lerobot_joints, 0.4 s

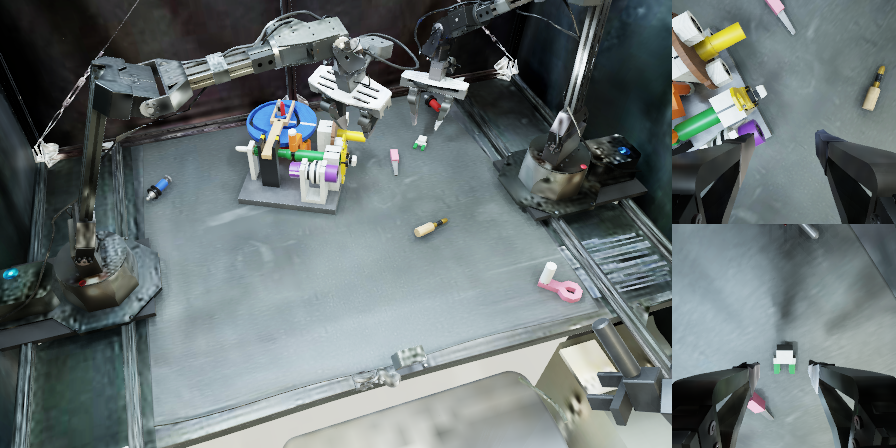R joints -63 5 33 16 58 58, 240 -276 47, -19 16 -97, -63 -77 -1, 42. L joints 6 23 -27 8 79 -33, 73 -44 210, 15 -24 -96, -80 -60 3, 44. Camera -712 228 864, 64 -19 -74, -29 -96 0
{"right_j1.pos": -62.8, "right_j2.pos": 5.3, "right_j3.pos": 32.7, "right_j4.pos": 16.3, "right_j5.pos": 57.9, "right_j6.pos": 58.0, "right_grip.pos": 70, "left_j1.pos": 5.6, "left_j2.pos": 23.1, "left_j3.pos": -27.1, "left_j4.pos": 7.5, "left_j5.pos": 79.3, "left_j6.pos": -33.1, "left_grip.pos": 72}

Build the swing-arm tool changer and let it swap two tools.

{"right_j1.pos": -62.8, "right_j2.pos": 5.3, "right_j3.pos": 32.7, "right_j4.pos": 16.3, "right_j5.pos": 57.9, "right_j6.pos": 58.0, "right_grip.pos": 69, "left_j1.pos": -0.2, "left_j2.pos": 29.4, "left_j3.pos": -35.6, "left_j4.pos": 8.5, "left_j5.pos": 78.4, "left_j6.pos": -29.7, "left_grip.pos": 72}
